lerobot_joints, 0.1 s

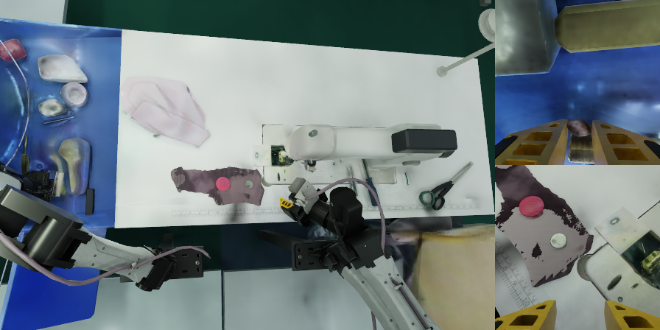R joints 23 35 14 -26 -19 -20, 171 -97 81, 45 55 -70, 77 -63 0, 33. L joints 58 131 76 -37 0 -26, 193 545 -78, -3 -5 -100, 99 -10 -2, 15. Camera 147 197 936, 12 -21 -97, -2 -98 21
{"right_j1.pos": 22.8, "right_j2.pos": 35.4, "right_j3.pos": 13.6, "right_j4.pos": -26.4, "right_j5.pos": -19.1, "right_j6.pos": -20.2, "right_grip.pos": 35, "left_j1.pos": 58.4, "left_j2.pos": 131.4, "left_j3.pos": 75.6, "left_j4.pos": -37.4, "left_j5.pos": 0.4, "left_j6.pos": -25.9, "left_grip.pos": 16}

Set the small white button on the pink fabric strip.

{"right_j1.pos": 22.8, "right_j2.pos": 35.4, "right_j3.pos": 13.6, "right_j4.pos": -26.4, "right_j5.pos": -19.1, "right_j6.pos": -20.2, "right_grip.pos": 35, "left_j1.pos": 56.8, "left_j2.pos": 120.1, "left_j3.pos": 75.1, "left_j4.pos": -45.0, "left_j5.pos": 0.3, "left_j6.pos": -22.7, "left_grip.pos": 0}
